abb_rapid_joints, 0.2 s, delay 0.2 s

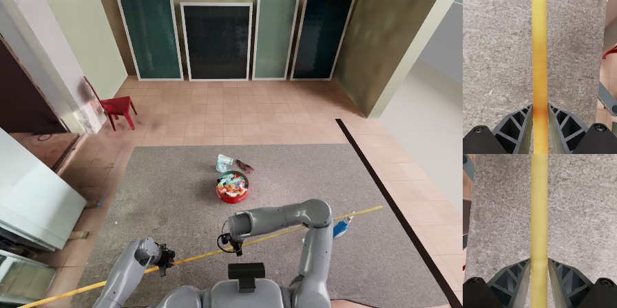R joints 20 -68 -26 -116 74 59 23, 280 17 232, 0 7 -100, 98 17 1, 15. L joints -14 21 30 -122 -12 16 -70, 225 332 185, 6 -34 -94, -98 -17 0, 14. Camera -112 58 1326, 69 -3 -72, -3 -100 1
T_ROB_R: MoveAbsJ [20.2,-67.9,-26.0,-115.8,74.4,59.4,23.2], vmax, fine, tool0;
T_ROB_R: g_MoveTo 14.7;
T_ROB_L: MoveAbsJ [-14.1,21.3,29.9,-121.7,-12.4,16.2,-70.5], vmax, fine, tool0;
T_ROB_L: g_MoveTo 13.8;

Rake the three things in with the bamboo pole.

T_ROB_R: MoveAbsJ [22.7,-68.2,-28.7,-120.7,92.4,58.5,6.0], vmax, fine, tool0;
T_ROB_R: g_MoveTo 0.0;
T_ROB_L: MoveAbsJ [-13.7,16.2,30.8,-118.6,-12.8,12.2,-70.4], vmax, fine, tool0;
T_ROB_L: g_MoveTo 0.0;
